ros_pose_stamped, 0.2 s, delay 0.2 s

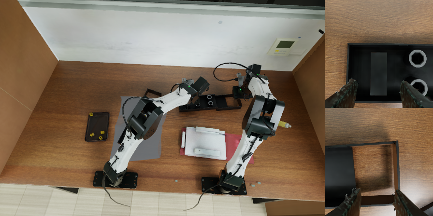R 469 -368 95, 33 -7 -94, 3 -100 8, 33. L 434 -86 96, 54 -4 -84, 10 -99 12, 46. Camera -145 38 925, 52 1 -85, 5 -100 2
right_pose: {position: {x: 0.4689, y: -0.3685, z: 0.0950}, orientation: {x: 0.985, y: 0.022, z: 0.167, w: 0.037}}
right_gripper: {position: 0.0335}
left_pose: {position: {x: 0.4342, y: -0.0860, z: 0.0961}, orientation: {x: 0.957, y: 0.066, z: 0.281, w: 0.043}}
left_gripper: {position: 0.0464}

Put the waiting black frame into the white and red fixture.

right_pose: {position: {x: 0.4753, y: -0.3995, z: 0.0817}, orientation: {x: 0.981, y: 0.063, z: 0.178, w: 0.032}}
right_gripper: {position: 0.0340}
left_pose: {position: {x: 0.4371, y: -0.0889, z: 0.0788}, orientation: {x: 0.956, y: 0.067, z: 0.286, w: 0.022}}
left_gripper: {position: 0.0452}
